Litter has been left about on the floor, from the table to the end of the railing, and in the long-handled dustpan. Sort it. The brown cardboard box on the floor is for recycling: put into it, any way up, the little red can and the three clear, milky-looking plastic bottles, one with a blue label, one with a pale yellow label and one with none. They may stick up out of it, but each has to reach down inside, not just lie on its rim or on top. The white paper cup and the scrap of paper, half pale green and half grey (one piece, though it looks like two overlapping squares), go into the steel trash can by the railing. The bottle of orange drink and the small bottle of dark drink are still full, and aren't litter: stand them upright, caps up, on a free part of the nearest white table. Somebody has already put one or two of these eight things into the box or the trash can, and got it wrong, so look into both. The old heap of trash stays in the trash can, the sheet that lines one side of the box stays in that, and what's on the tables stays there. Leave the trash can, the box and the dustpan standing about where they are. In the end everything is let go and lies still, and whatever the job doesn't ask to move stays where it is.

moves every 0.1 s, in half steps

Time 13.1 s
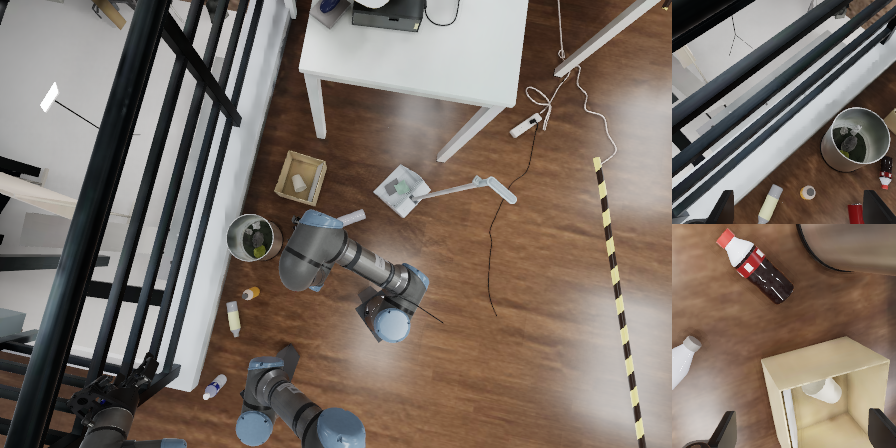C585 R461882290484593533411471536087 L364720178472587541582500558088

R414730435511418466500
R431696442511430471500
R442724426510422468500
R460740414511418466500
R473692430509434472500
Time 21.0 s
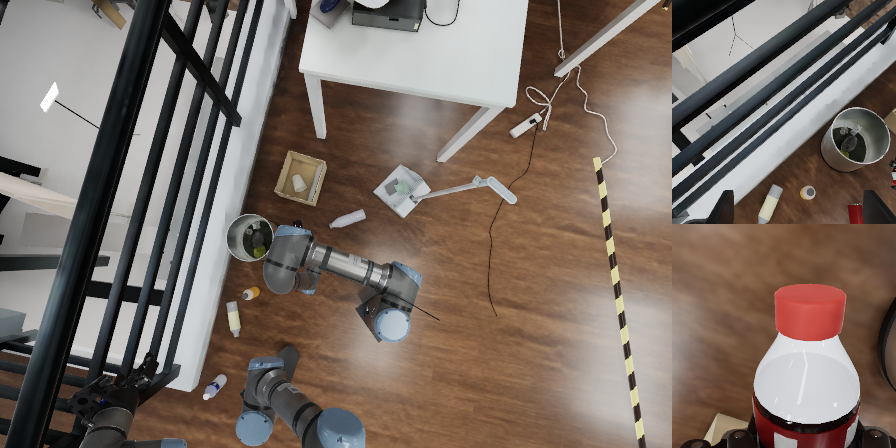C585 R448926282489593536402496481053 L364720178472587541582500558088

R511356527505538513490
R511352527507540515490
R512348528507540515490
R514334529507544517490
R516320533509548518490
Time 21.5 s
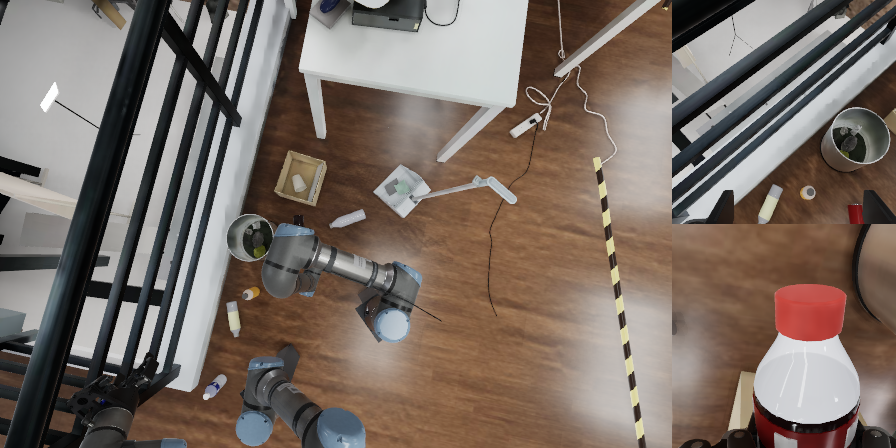C585 R450903286490591541401488502053 L364720178472587541582500558088

R513358526507538515490
R513354526507538515490
R515348527507540517490
R516332530509544518490
R516318533510546521490
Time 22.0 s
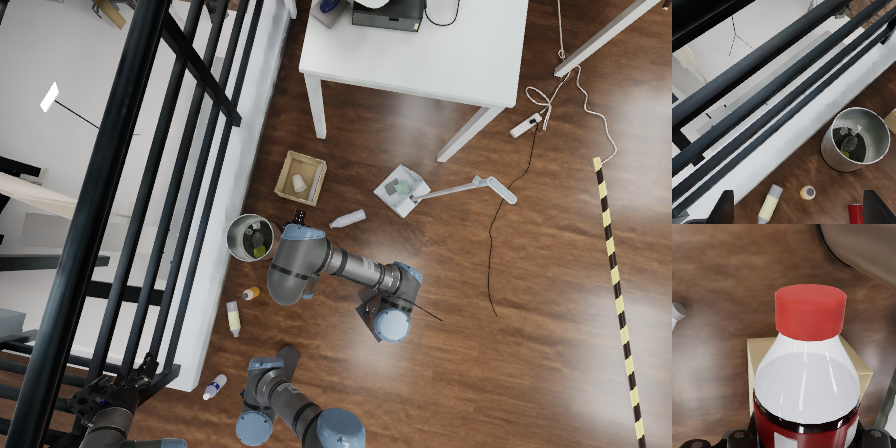C585 R452880290492588546405480523053 L364720178472587541582500558088

R513356526507536517490
R513354526507538517490
R515350527508538520490
R516334530510542521490
R517320531510544524490
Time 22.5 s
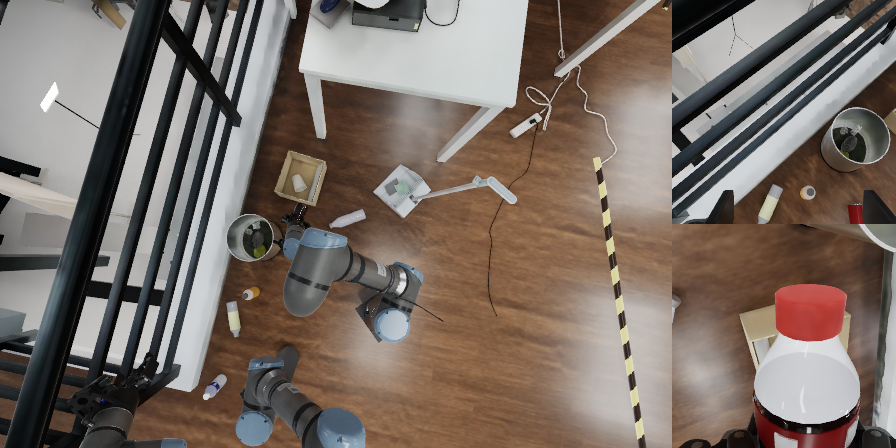C585 R454857294494586551414469540053 L364720178472587541582500558088

R515358525508536520490
R516354526508536520490
R515348527510538521490
R516332530510540524490
R517318531511544527490
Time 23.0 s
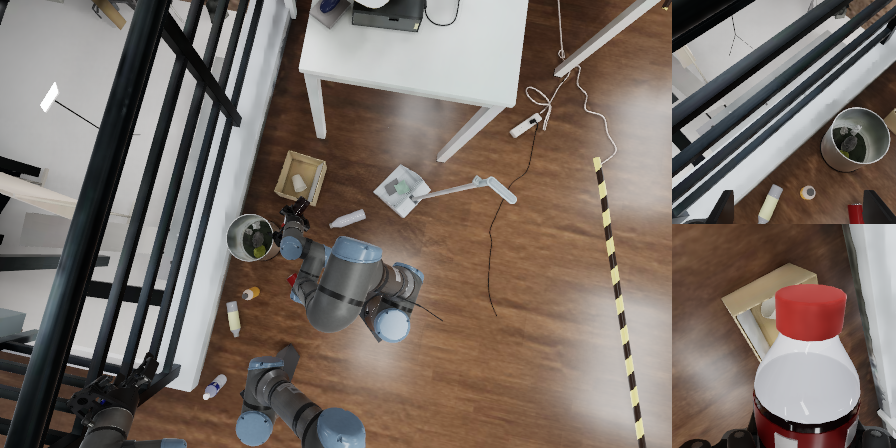C585 R456833298495582556428458555053 L364720178472587541582500558088

R515358525508534520490
R516354526510534521490
R515348527508536523490
R514332532511540527490
R516316533511542530490
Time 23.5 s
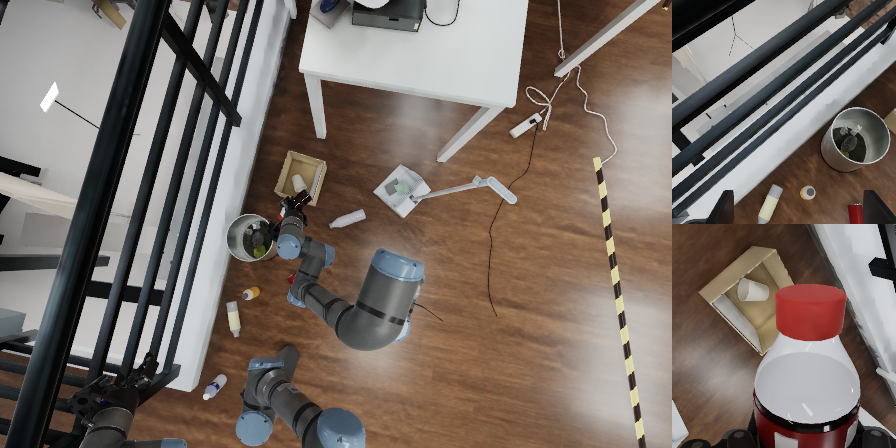C585 R458810302497579561445448565053 L364720178472587541582500558088

R512354525510532524490
R513350526510534524490
R513346526512534525490
R516332530512538528490
R516318533513540531490
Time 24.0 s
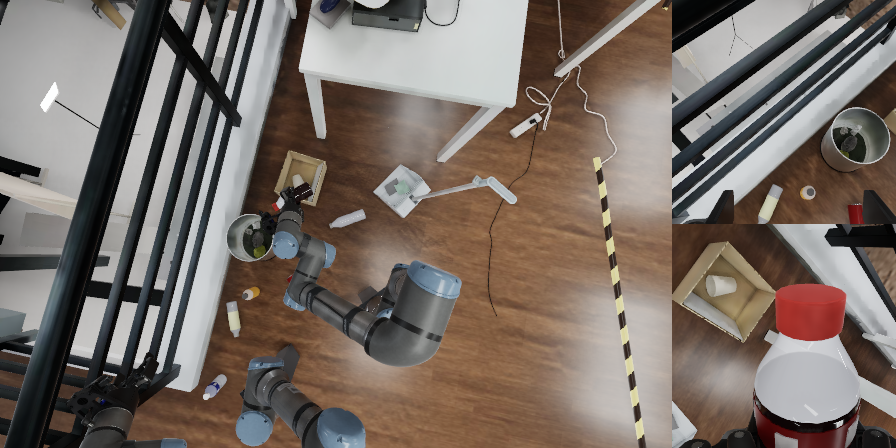C585 R460787307498576565465438571053 L364720178472587541582500558088

R513356526509532526490
R513352526511532527490
R513360524510530524490
R512358525510530524490
R511390520508522520490
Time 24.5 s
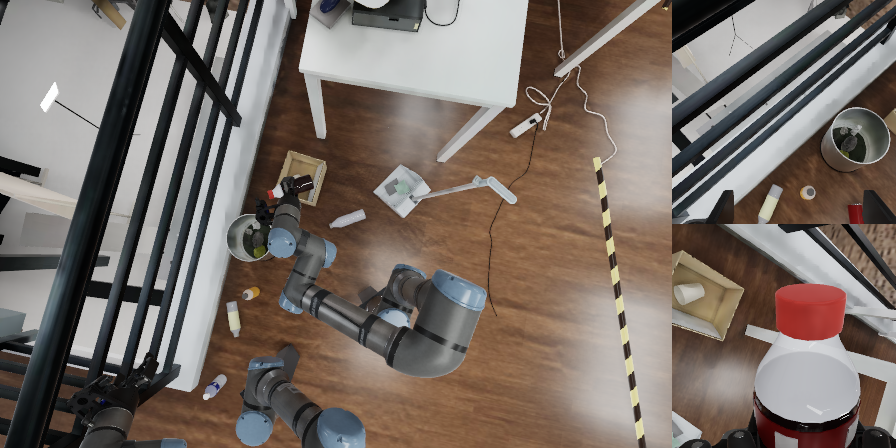C585 R462766310500572569485432571053 L364720178472587541582500558088

R508424513505516513490
R504454508503508509490
R502474504502504504490
R501486503
R501490503
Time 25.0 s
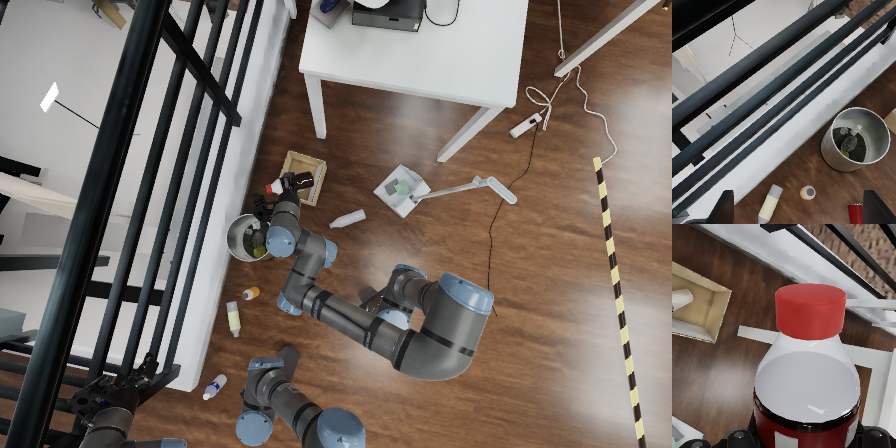C585 R462759312500571570492430571053 L364720178472587541582500558088

R502494501
hold
hold
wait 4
R496500509499504504490
R488490538500512514490
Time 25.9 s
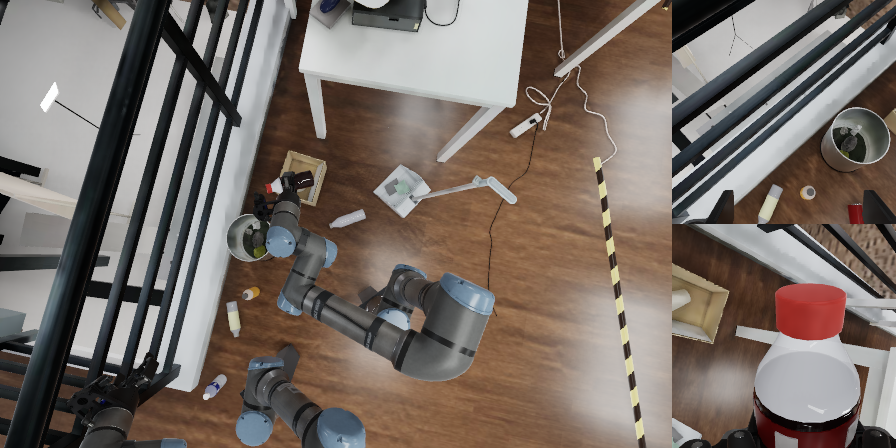C585 R462758312500571571493430571053 L364720178472587541582500558088

R478478587501526530490
R469462646505542549490
R471452714506560568490
R486446780512574584490
R495458735510560570490
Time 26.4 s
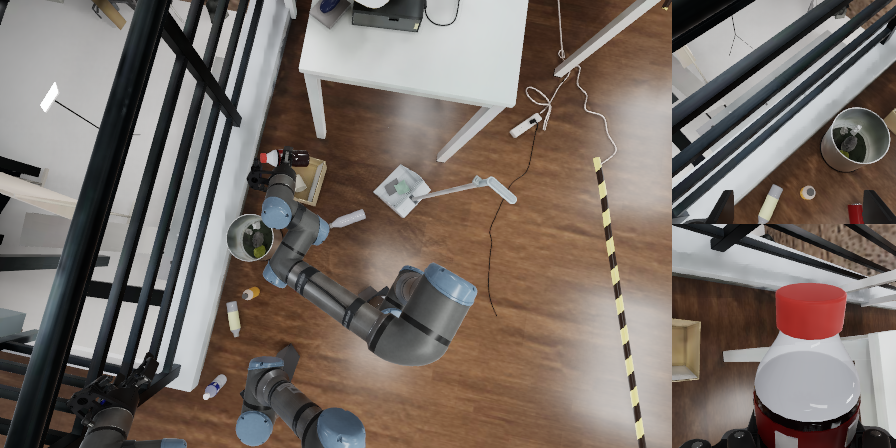C585 R459752336498569573528431566053 L364720178472587541582500558088

R526460778516566579490
R528474709513548558490
R563474760517558570490
R554482699514544554490
R598484755521554568490
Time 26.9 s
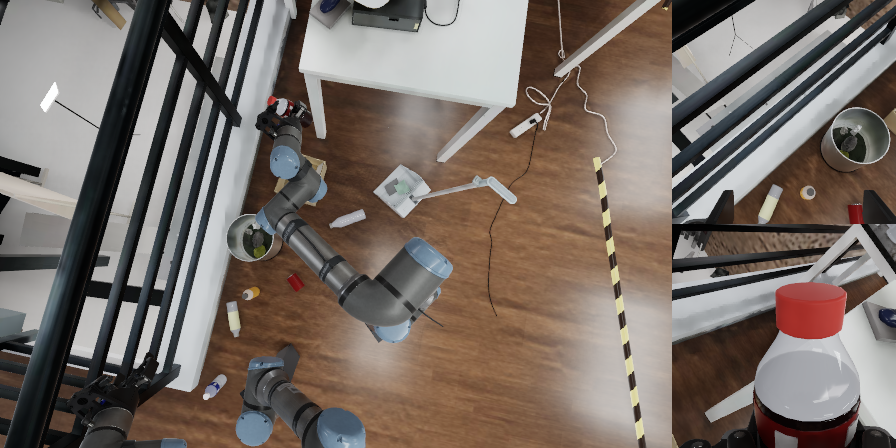C585 R464748372498562578567443547053 L364720178472587541582500558088

R583490696517542553490
R633494746525552566490
R611498687519540550490
R664502726525548562490
R633504670520536545490
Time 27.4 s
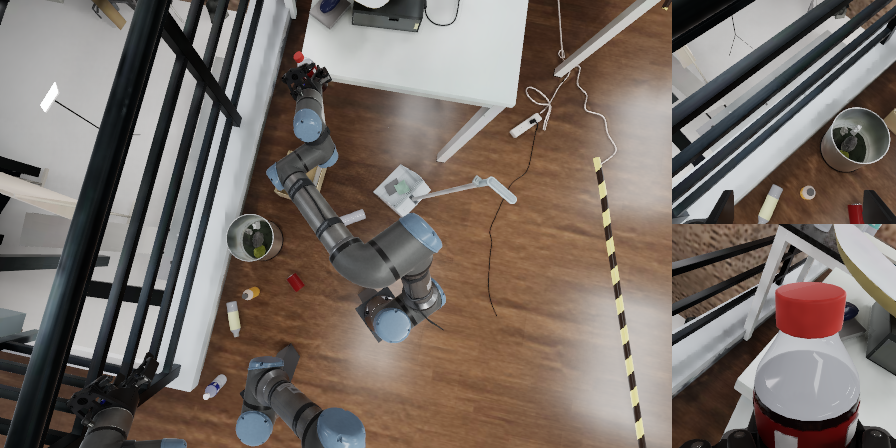C585 R481746404500553585590463523053 L364720178472587541582500558088

R680510696527542555490
R643510645520530541490
R681514657526534547490
R700518654530534548490
R665514620524528539490
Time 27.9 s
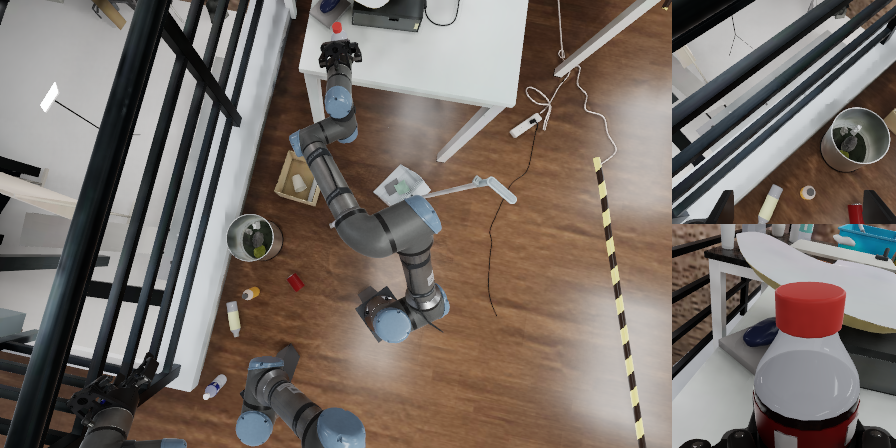C585 R506748429505542591599486502053 L364720178472587541582500558088

R661516605524526536490
R627514576518520527490
R588510552512514518490
R556508532508508510490
R529504518504504505490
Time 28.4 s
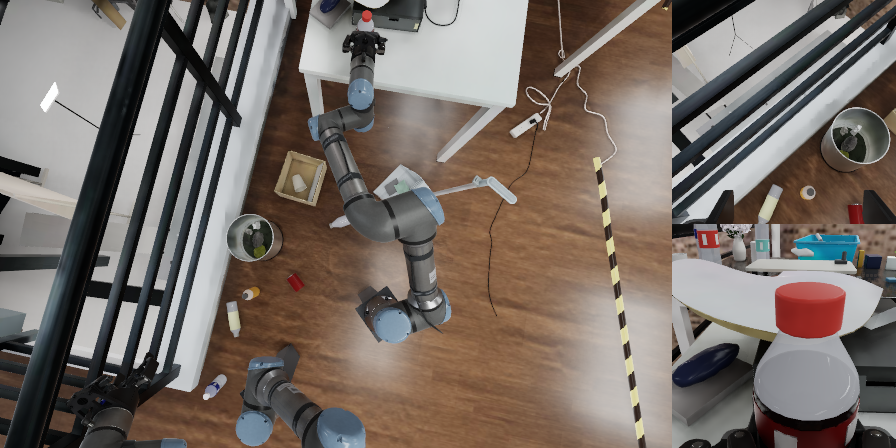C585 R524749440509535593600499491053 L364720178472587541582500558088

R513504509
R507502505
R501502503
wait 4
R500510500
R500520500
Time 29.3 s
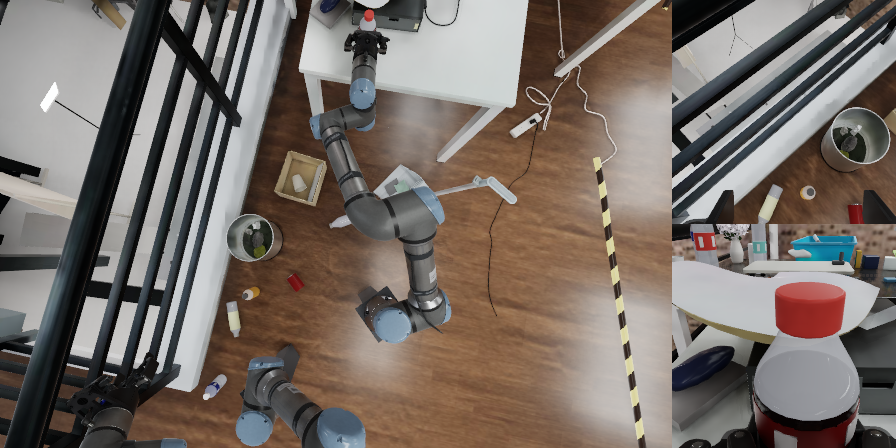C585 R525750441509534593600500490053 L364720178472587541582500558088

R500530500
R501538498
R501544498
R501546498
R501542498
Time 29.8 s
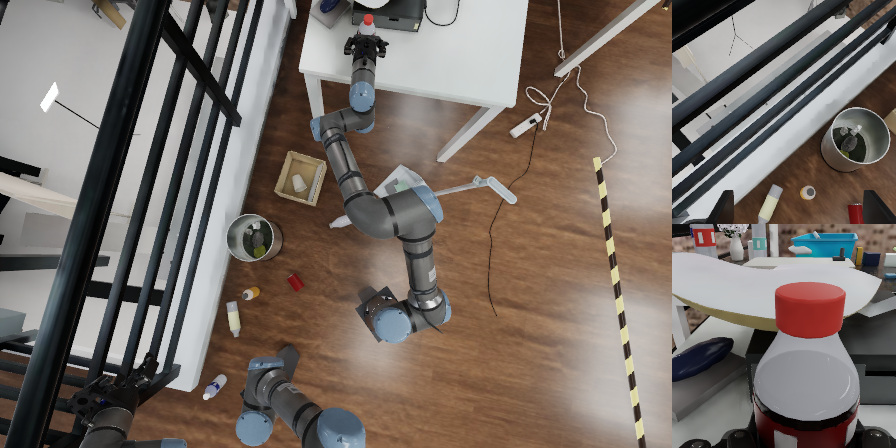C585 R525755441509534594600500490053 L364720178472587541582500558088

R501536498
R501528498
R501524498
R501516498500500500524
R501512498500500500524
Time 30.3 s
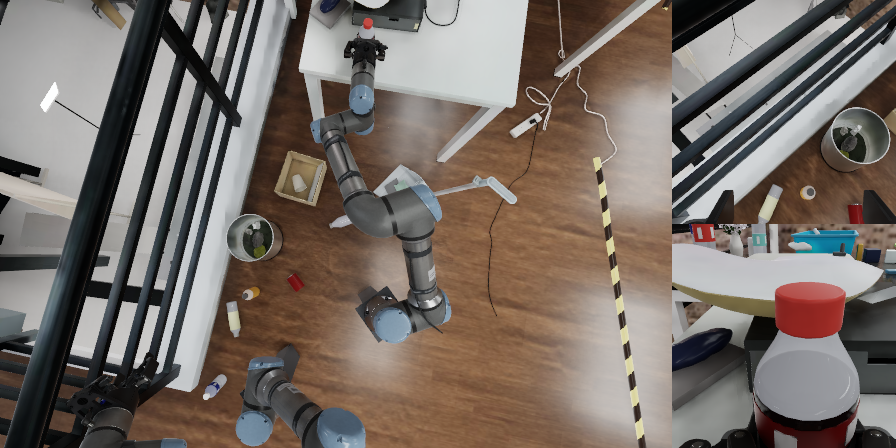C585 R525759441509534594600500490053 L364720178472587541582500558088

R501508498500500500524
R501506498500500500524
R500506500498500499517
R500506500
R500504500
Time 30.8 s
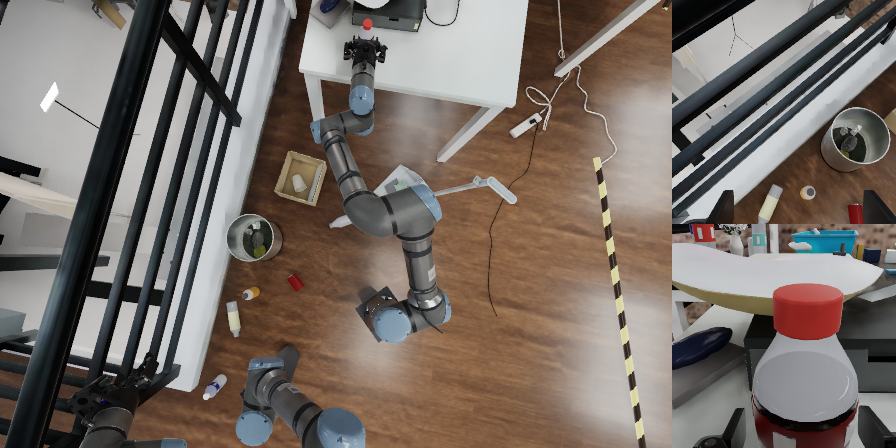C585 R525759441509534594600500491077 L364720178472587541582500558088

hold
hold
hold
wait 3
R500486483
R497474466
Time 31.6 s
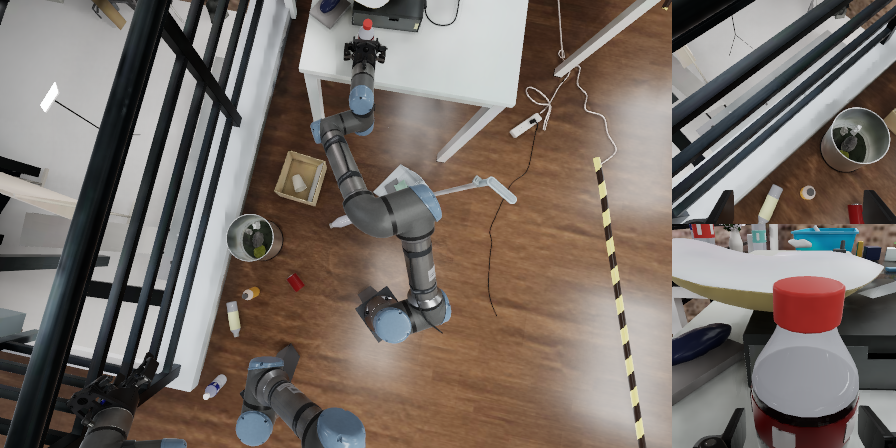C585 R525760440509535593600499490077 L364720178472587541582500558088

R496456443502500501511
R493440427502500501511
R492438421502500501511
R492438421502500501510
R493452439
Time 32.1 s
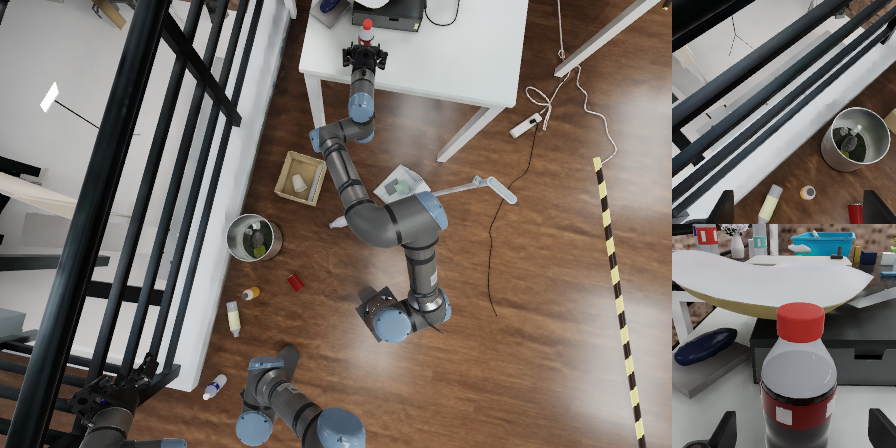C585 R524753430509535593600499490088 L364720178472587541582500558088

R496466461
R497478476
R498486489
R499492494
R499494497
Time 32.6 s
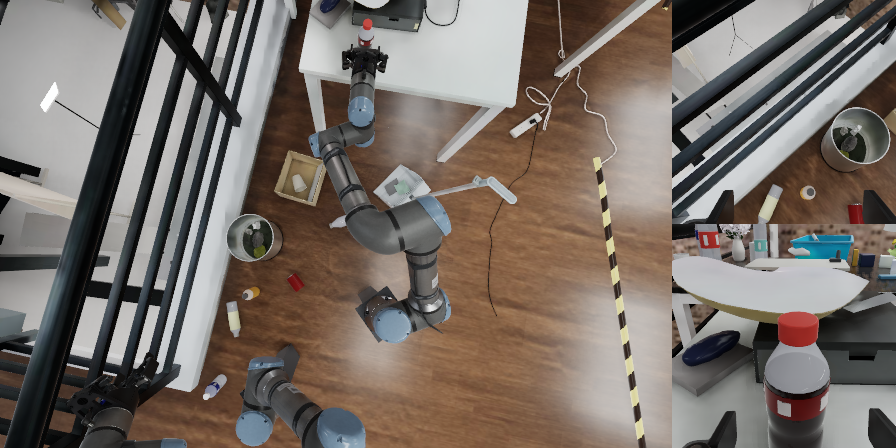C585 R524750427509535593600499490088 L364720178472587541582500558088

R499494497
R498496499
hold
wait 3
R501506496
R501522481494500498500
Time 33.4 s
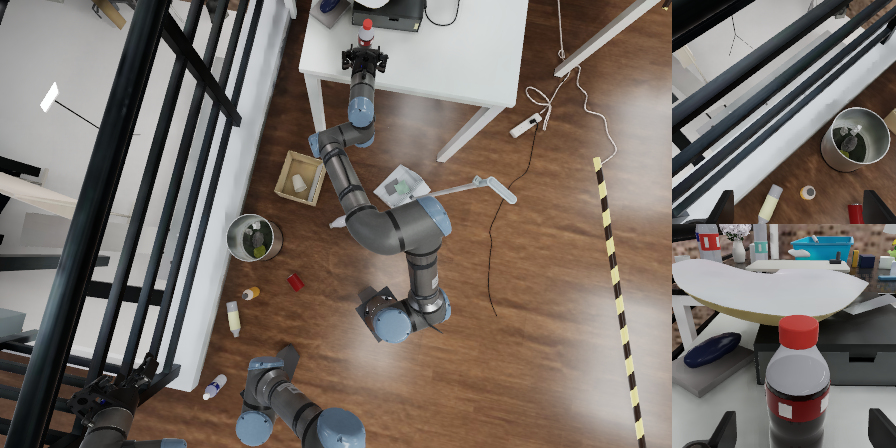C585 R523749426509534594600500490088 L364720178472587541582500558088

R499546456488498496500
R502574423482498495500
R504602389473496493500
R509626353467496492500
R516646319462496488500
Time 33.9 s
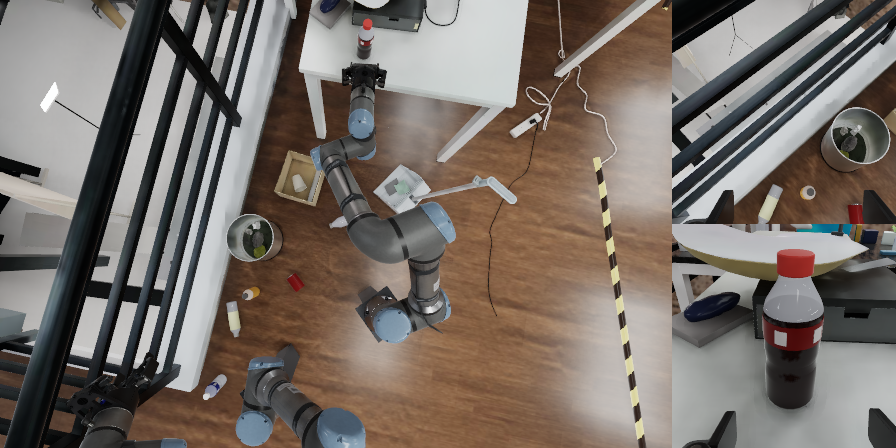C585 R524761414509543590600496492088 L364720178472587541582500558088

R525660289459496486500
R522628328468496490500
R532630310466496489500
R543632294465496488500
R553640269463496487500
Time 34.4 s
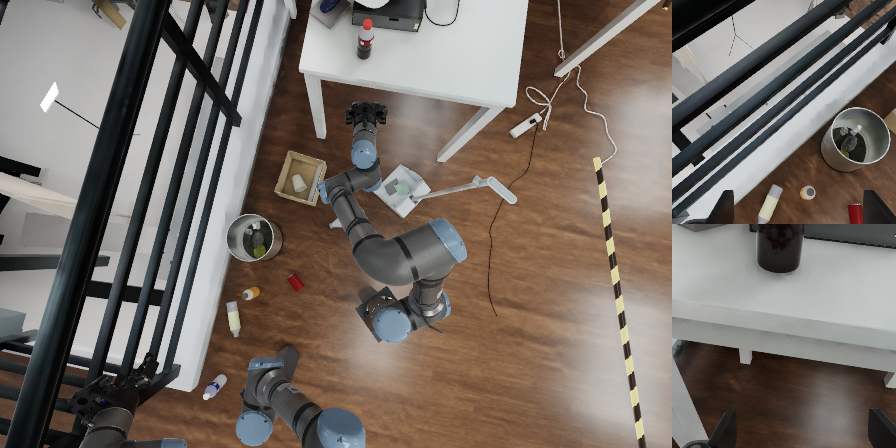C585 R528782385510559580599489495088 L364720178472587541582500558088

R544610314471496489500
R551608307471496489500
R554600311472496488500
R555596312472498488500
R554584328475498490500
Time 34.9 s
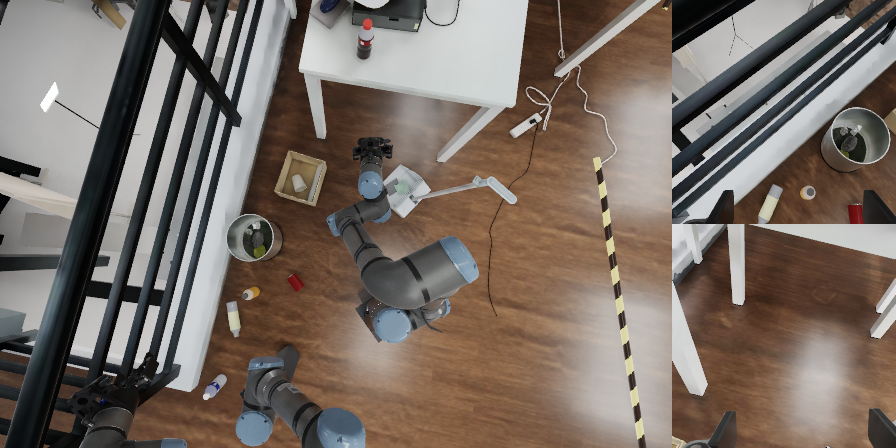C585 R535798356513570570598482500088 L364720178472587541582500558088

R543564364481498492500
R531542410487498494500
R519524445492500497500
R511514471
R505508486
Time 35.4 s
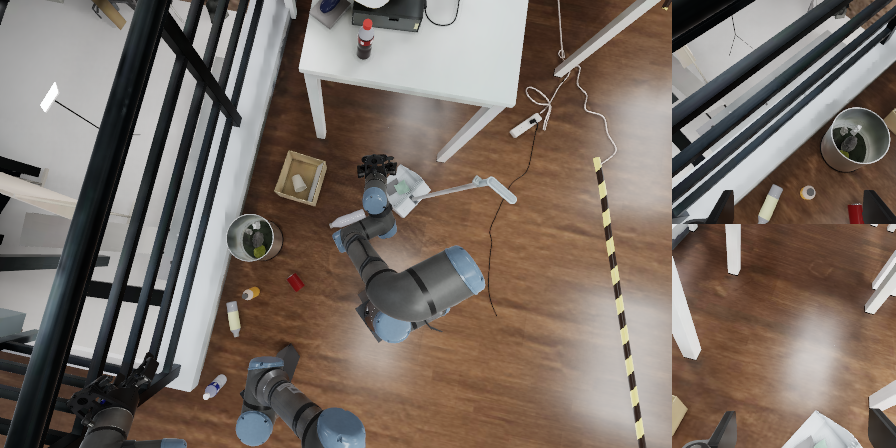C585 R540804342515574566598480501088 L364720178472587541582500558088

R503504492
R502504497
hold
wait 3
R499504504498500499500
R500514517495498497500
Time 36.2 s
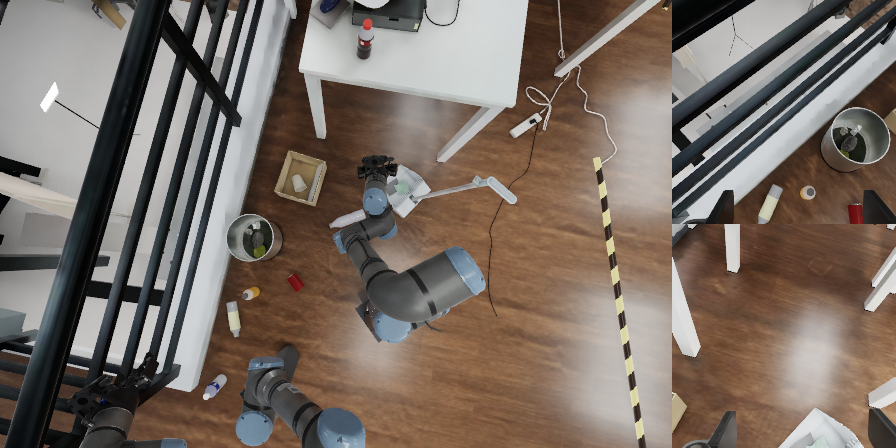C585 R540805342515575565598479501088 L364720178472587541582500558088

R500532534490498493500
R503552558484496489500
R506578579474496485500
R512604598468494480500
R521632614460492477500
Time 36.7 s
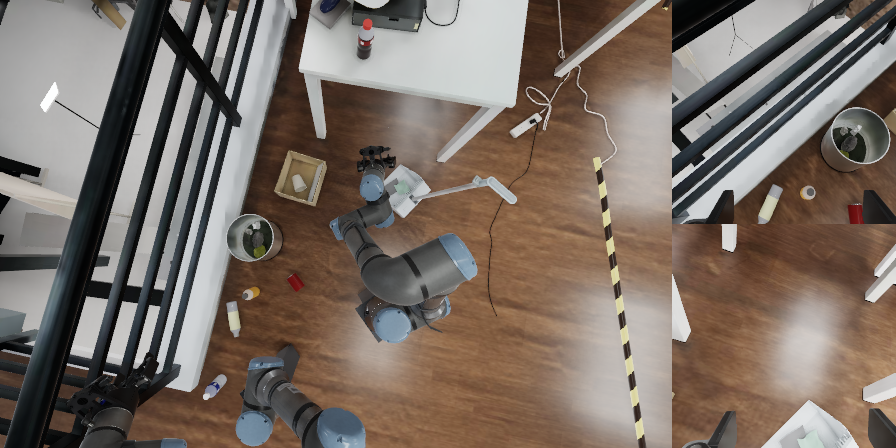C585 R541814350519580558596473505088 L364720178472587541582500558088

R533658625453492477500
R546684627446490477500
R561706625440490478500
R577728617436488480500
R563680585450490485500
